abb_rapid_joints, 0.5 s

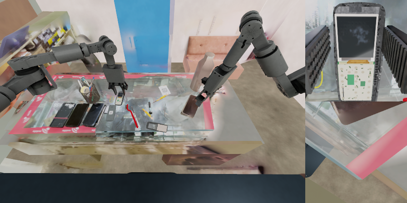R joints -41 66 74 -114 68 125 28, 438 -248 142, 6 5 -100, 63 -77 0, 81. L joints 11 78 -24 -59 -80 87 -55, 594 205 24, -1 0 -100, -5 -100 0, 44. Torso joints 214. Base. Head 0 52. Camera 59 -1 604, 63 0 -78, 0 -100 0
T_ROB_R: MoveAbsJ [-41.3,65.7,74.0,-114.3,68.0,125.4,28.5], vmax, fine, tool0;
T_ROB_R: g_MoveTo 80.6;
T_ROB_L: MoveAbsJ [10.6,78.4,-23.7,-59.2,-80.3,86.7,-54.8], vmax, fine, tool0;
T_ROB_L: g_MoveTo 44.1;
Set_torso [213.8];
Set_base [0.0,0.0,0.0];
Set_head [0.0,51.5];

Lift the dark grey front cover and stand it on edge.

T_ROB_R: MoveAbsJ [-40.8,67.6,71.9,-114.1,66.8,124.7,27.0], vmax, fine, tool0;
T_ROB_R: g_MoveTo 54.3;
T_ROB_L: MoveAbsJ [9.5,78.1,-24.1,-60.2,-80.6,88.2,-55.4], vmax, fine, tool0;
T_ROB_L: g_MoveTo 47.2;
